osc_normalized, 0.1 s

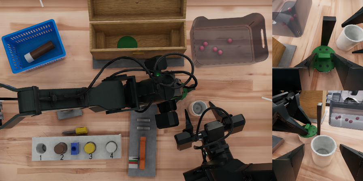R 34 -171 36, 86 27 -44, 30 -95 0, 66. L 87 -111 38, 13 -70 -70, -98 -18 0, 33. Camera 2 1 858, 11 0 -99, 0 -100 0

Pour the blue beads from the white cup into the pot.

[0.000, 0.000, 0.000, 0.000, 0.000, 0.000, -0.65, -0.006, 0.005, 0.015, 0.000, 0.004, -0.003, 0.15]
